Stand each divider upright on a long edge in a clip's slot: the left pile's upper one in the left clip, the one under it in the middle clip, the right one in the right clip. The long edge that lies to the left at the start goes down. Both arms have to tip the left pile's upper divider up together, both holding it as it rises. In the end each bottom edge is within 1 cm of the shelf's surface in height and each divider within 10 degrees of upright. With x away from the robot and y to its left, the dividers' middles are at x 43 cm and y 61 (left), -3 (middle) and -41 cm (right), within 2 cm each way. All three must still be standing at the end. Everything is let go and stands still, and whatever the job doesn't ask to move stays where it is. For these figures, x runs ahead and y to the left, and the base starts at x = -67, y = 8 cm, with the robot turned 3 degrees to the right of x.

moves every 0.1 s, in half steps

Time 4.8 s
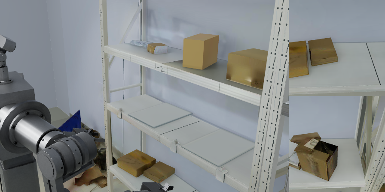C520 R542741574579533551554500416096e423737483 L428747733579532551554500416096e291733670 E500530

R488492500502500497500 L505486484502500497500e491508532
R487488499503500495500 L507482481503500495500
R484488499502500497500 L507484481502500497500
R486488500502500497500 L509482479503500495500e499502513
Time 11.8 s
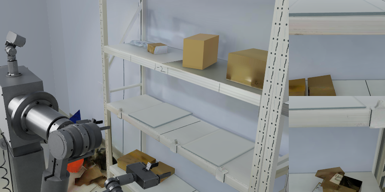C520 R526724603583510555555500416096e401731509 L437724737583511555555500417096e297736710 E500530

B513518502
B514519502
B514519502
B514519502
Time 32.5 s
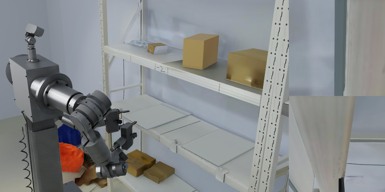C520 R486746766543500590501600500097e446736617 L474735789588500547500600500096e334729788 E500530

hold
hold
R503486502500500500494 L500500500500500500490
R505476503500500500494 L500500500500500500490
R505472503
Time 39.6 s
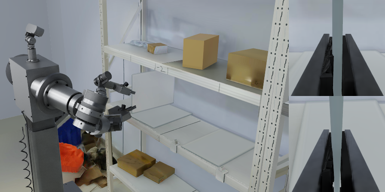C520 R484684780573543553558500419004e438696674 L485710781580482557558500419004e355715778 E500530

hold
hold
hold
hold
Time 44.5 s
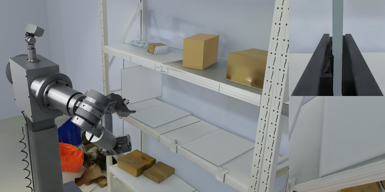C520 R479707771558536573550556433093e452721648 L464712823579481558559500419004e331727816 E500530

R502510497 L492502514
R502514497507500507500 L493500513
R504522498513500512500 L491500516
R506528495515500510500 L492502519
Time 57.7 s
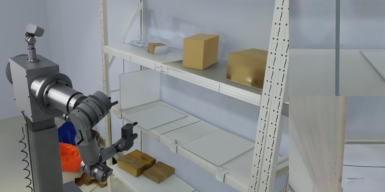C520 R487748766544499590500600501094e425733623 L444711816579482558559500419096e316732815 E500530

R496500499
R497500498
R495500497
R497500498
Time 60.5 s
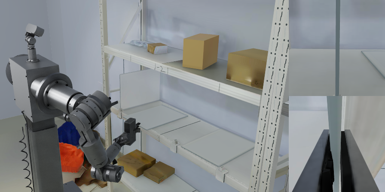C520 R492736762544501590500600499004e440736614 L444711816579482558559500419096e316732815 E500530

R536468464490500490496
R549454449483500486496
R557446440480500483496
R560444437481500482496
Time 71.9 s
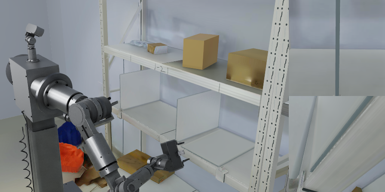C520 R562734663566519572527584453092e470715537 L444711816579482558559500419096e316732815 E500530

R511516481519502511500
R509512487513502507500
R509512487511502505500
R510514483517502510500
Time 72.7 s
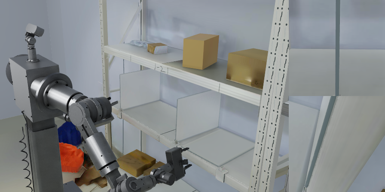C520 R566739656567509573515596474092e471713534 L444711816579482558559500419096e316732815 E500530

R511516481519502511500
R507510487511502508500
R508510489511502505500
R512514484519502508500
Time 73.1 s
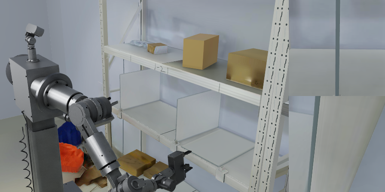C520 R568742653568506573509598484092e472712534 L444711816579482558559500419096e316732815 E500530

R513516482519502511500
R508510489510502507500
R516506499507502505500
R524506505509502504500
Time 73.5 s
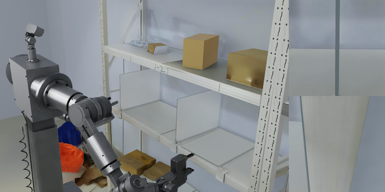C520 R571745651569502572502600495092e474712535 L444711816579482558559500419096e316732815 E500530

R525506506509502504500
R523506506508502503500
R520502510
R518500513e522498511
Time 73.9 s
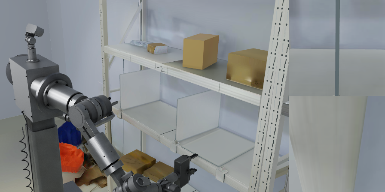C520 R576746653570500571500600499092e478714539 L444711816579482558559500419096e316732815 E500530

R516500512e522496511
R515500510
R513500509
R513500509
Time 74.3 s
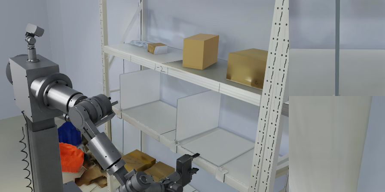C520 R579746655570500571501600499092e481713541 L444711816579482558559500419096e316732815 E500530

R511500508
R510500507
R510500507502500501500
R508500506
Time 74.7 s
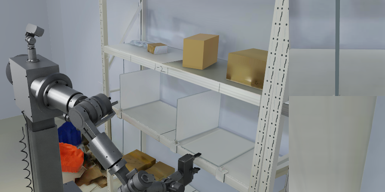C520 R581747657570500571500600500092e483714543 L444711816579482558559500419096e316732815 E500530

R507500505
R507500505
R505498503
R503498502
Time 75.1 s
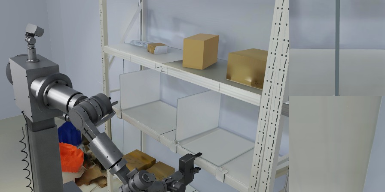C520 R583747657570500571500600500092e484714544 L444711816579482558559500419096e316732815 E500530

R503500502
R505502503
R505500503
R503500502
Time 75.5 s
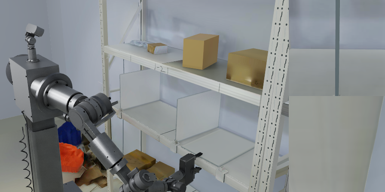C520 R584747658570500571500600500092e484714545 L444711816579482558559500419096e316732815 E500530

R503500502
R505500503
R503500502
R503500502
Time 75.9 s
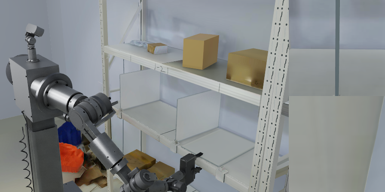C520 R584747659570500571500600500092e485714546 L444711816579482558559500419096e316732815 E500530

R503500502
R503500502
R505500503
R505500503
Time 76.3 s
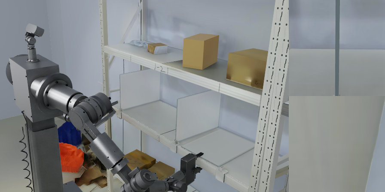C520 R585748659570500571500600500092e485714546 L444711816579482558559500419096e316732815 E500530

hold
hold
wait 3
R500502500
hold
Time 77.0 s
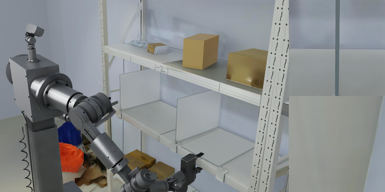C520 R585748659570500571500600500092e486714547 L444711816579482558559500419096e316732815 E500530

R500504500
R500504500
R500504500
R500500500
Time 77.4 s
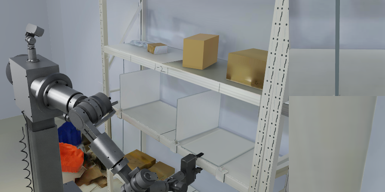C520 R585748659570500572500600500093e486715547 L444711816579482558559500419096e316732815 E500530

hold
hold
hold
R500504500
R500508500
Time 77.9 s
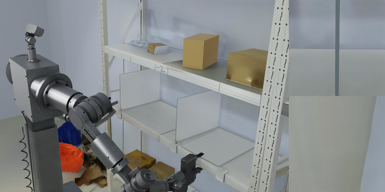C520 R586748659570500571500600500093e486715547 L444711816579482558559500419096e316732815 E500530

R497506505
R492504511
R484502501
R478502487
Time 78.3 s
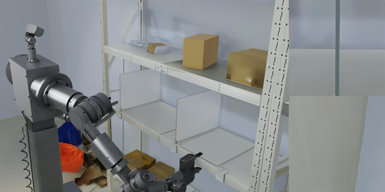C520 R583748660570500572500600500094e484715547 L444711816579482558559500419096e316732815 E500530

R478504482
R479504485
R485504489
R487504491
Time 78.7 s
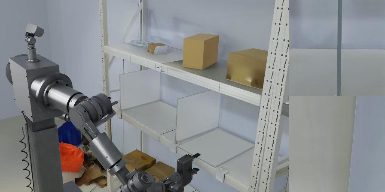C520 R580748658570499572500600500094e482715544 L443711816579482558559500419096e316732815 E500530

R485502489
R487504488
R493504493
R492504494
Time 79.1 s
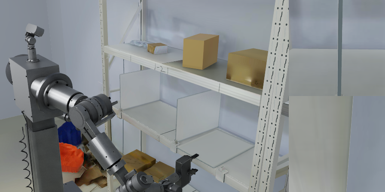C520 R578748656570499572500600500094e480714542 L443711816579482558559500419096e315732815 E500530

R489502492
R489504492
R490504493
R492504494
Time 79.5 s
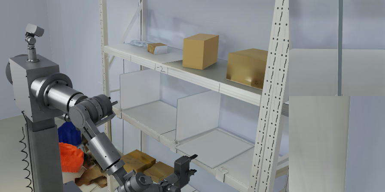C520 R576748655570499572500600500094e479714540 L443711816579482558559500420096e315732815 E500530

R494502495
R494502495
R494502495
R494504495
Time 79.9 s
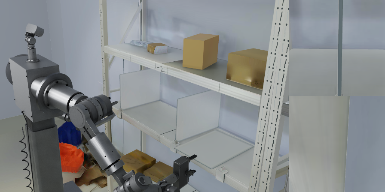C520 R574748654570499572500600500094e478714539 L443711816579482558559500420096e315732815 E500530

R494504495
R495502496
R495502496
R495502496
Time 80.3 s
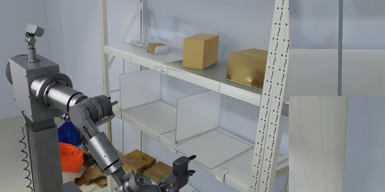C520 R574748653570500572500600500094e477714539 L443711816579482558559500420096e315732815 E500530

R495504496
R497502498
R497502498
R497502498
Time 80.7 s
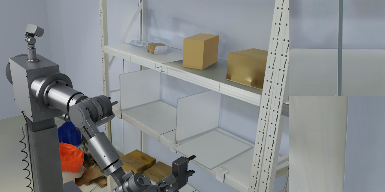C520 R573748652570500572500600500094e477713538 L443711816579482558559500420096e315732815 E500530

R497502498
R498498499
R500492500
R500494500
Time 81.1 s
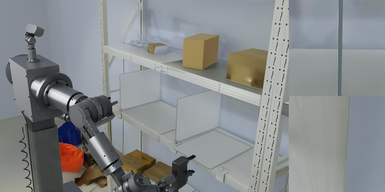C520 R573748652570500572500600500094e477713538 L443711816579482558559500420096e315732815 E500530

hold
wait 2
R500480500
R500458500
R500452500500500500493
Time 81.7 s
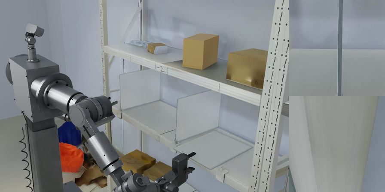C520 R573742652570500572500600500091e476712536 L443711816579482558559500419096e315732815 E500530

R500452500500500500493
R498472499501500498460
R500494497501500498460
R500502500500500500460
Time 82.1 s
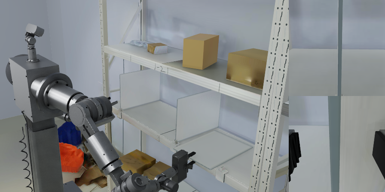C520 R572737652570499572501600500042e476710534 L443711816579482558559500419096e315732815 E500530

R500500500499500502460
R500500500500500500468
R500500500500500500482
hold
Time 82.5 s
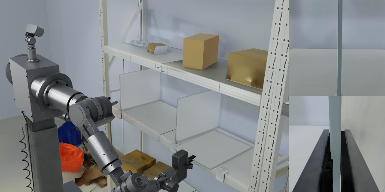C520 R573737652570500572500600500004e476710534 L443711816579482558559500419096e316732815 E500530

hold
hold
R507490493495500496496
R514482488492500494496
R529462477485500487496
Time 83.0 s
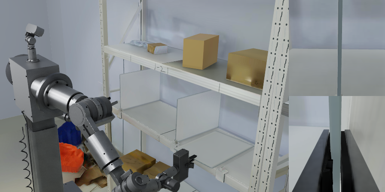C520 R575734650570501572504600495004e478708532 L443711816579482558559500419096e316732815 E500530

R543446464477502481496
R548440461474502478496
R547440462474500478496
R543444464474500478496
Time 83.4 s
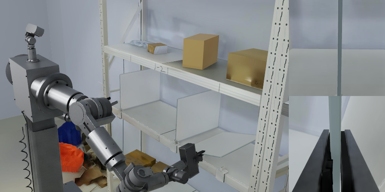C520 R585722642571504571519595475004e483697526 L443711816579482558559500419096e316732815 E500530

R540446465472502477496
R539450466472502477496
R537452470474500478496
R535452471471500479496
